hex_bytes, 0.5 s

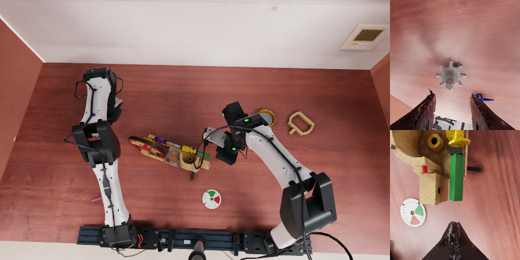R 80 817 230, -37 92 -12, 34 25 91, 0. L -371 865 375, -34 88 -34, 92 24 -29, 35. Camera 934, -1 93 38, 100 1 0

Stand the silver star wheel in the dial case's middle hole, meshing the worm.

800800800800800800FFF7E77F88317FF8077E4A02
